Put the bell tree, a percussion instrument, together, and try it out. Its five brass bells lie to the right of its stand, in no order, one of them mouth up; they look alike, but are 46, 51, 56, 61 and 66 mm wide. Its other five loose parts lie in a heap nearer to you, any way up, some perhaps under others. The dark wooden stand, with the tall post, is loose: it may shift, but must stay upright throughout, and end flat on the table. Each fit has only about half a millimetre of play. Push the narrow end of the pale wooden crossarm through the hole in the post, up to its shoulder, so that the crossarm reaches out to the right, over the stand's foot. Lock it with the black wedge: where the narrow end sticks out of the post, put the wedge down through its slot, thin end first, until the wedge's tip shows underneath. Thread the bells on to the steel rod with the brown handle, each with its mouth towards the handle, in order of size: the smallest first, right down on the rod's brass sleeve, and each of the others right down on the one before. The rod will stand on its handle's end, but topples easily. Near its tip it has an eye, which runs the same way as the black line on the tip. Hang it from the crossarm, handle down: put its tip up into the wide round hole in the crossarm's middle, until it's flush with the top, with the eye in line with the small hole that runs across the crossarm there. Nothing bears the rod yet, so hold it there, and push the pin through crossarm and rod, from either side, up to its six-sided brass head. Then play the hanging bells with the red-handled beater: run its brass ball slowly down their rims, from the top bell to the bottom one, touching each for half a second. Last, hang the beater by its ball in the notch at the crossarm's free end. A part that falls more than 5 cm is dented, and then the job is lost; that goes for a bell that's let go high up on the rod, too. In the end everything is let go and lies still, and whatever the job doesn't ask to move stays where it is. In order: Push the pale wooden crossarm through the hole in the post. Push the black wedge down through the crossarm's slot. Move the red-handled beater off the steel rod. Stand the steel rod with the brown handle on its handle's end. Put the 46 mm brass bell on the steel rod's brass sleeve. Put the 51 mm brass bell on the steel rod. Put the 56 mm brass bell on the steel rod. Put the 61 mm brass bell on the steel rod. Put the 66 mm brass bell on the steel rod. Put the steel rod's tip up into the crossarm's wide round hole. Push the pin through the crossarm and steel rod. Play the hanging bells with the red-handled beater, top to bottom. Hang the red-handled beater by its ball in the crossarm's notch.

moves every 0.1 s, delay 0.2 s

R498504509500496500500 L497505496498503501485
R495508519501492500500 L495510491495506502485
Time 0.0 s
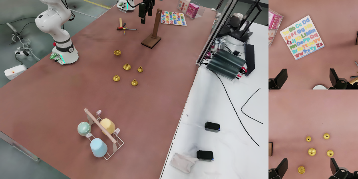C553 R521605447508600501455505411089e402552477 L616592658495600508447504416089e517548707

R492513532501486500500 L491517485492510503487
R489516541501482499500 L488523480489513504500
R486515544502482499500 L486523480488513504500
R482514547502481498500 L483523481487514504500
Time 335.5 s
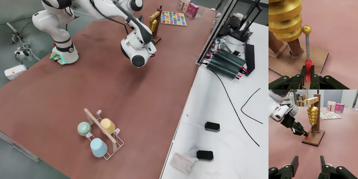C553 R529669474521540589597499477050e422572448 L538703550570571490484502401014e510582651

L499502504
L500502504
L500501504
L501501503
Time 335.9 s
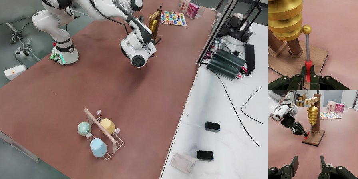C553 R529669474521540589597499477050e422572448 L538703550569572490485501401014e510582651

L501500503
L501500503
L501500503
L501500502
L501500502
L501500502
hold
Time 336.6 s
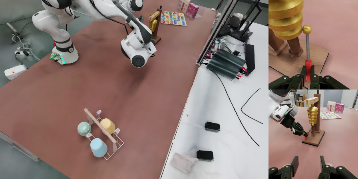C553 R529669474521540589597499477050e422572448 L538703551569572491486501401014e510582651

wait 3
L501500500
L501500498
L500500496
L499500493
L499499490
L498499486
L497494479499500499490
L496489471499501497490
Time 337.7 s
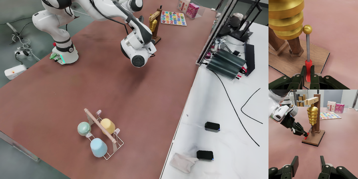C553 R529669474521540589597499477050e422572448 L538703551569572492488501401014e510583650

L494472466499499491490
L491457461499498484490
L488443459499497479490
L487436457499497476490
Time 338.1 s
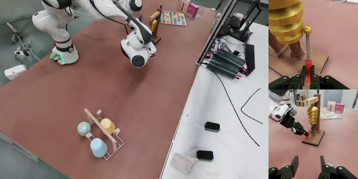C553 R529669474521540589597499477050e422572448 L539698548574567496493502400014e507585648

L489434456499497474490
L492434455499497474490
L499443462499498477490
L504452468498500480490
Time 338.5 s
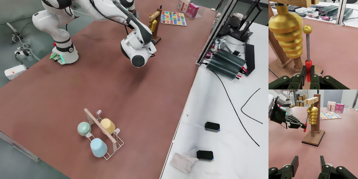C553 R529669474521540589597499477050e422572448 L535679543588548505504503400014e497591645

L509465475499503486490
L512466478499505489490
L511465481498506491490
L510464482498506491490
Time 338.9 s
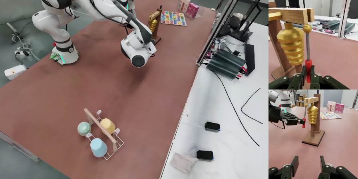C553 R529669474521540589597499477050e422572448 L535675542592539509509503400014e492597642

L510464482498506491490
L510464481498506492490
L510464481498506492490
L509464481498506492490
L508465482499506492490
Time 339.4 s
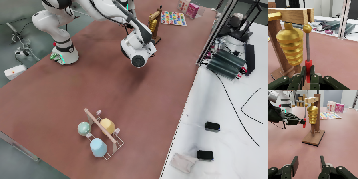C553 R529669474521540589597499477050e422572448 L535675542592539510509503400014e492597642

L505467483499506493490
L501473487499505495490
L498482492500503497490
L498496499
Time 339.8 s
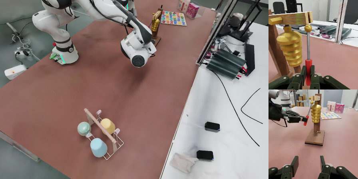C553 R529669474521540589597499477050e422572448 L538668537594533504505501400014e491596643

L500512505
L500526505501499503490
L499531505502499503490
L497528504501499504490
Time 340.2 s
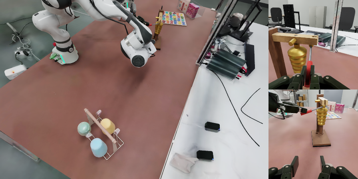C553 R529669474521540589597499477050e422572448 L538659536596529503503500400014e490594643

L496521502500499504490
L496512500498499504490
L496505499498499504490
L497501499498499503490
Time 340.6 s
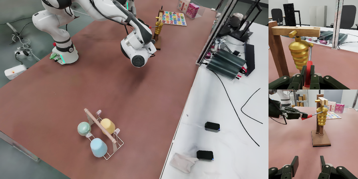C553 R529669474521540589597499477050e422572448 L538666537596529504503502400014e491596643

L498499499499499503490
hold
hold
hold
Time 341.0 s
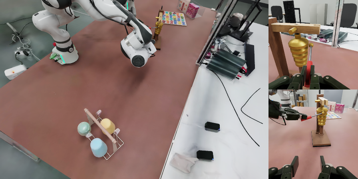C553 R529669474521540589597499477050e422572448 L538667537595532504504500400014e491596642

hold
hold
hold
hold
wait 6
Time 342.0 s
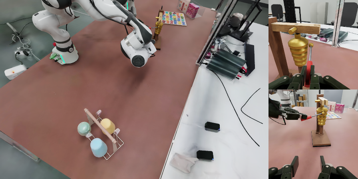C553 R529669474521540589597499477050e422572448 L538667537594533504504500400014e491596643

hold
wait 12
L499500498
L498501495
L495503490
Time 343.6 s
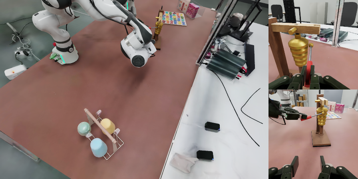C553 R529669474521540589597499477050e422572448 L537666537594533504504501400014e491596643

L493504485
L489510482500501501490
L487517480500502502490
L484529481500504503490
L482538483500506504490
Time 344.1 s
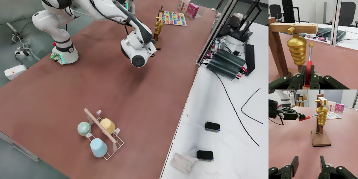C553 R529669474521540589597499477050e422572448 L534667535594533502502501400014e490597642

L481544485500507506490
L480546486499508506490
L480546488499508506490
L479545490499508506490
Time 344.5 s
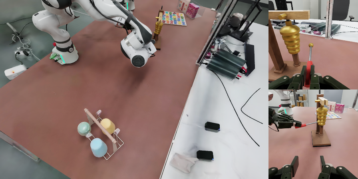C553 R529669474521540589597499477050e422572448 L528677531592538496494503400014e488601641

L479544491498509506490
L479544491498509506490
L481543491498509506490
L484541490498508505490
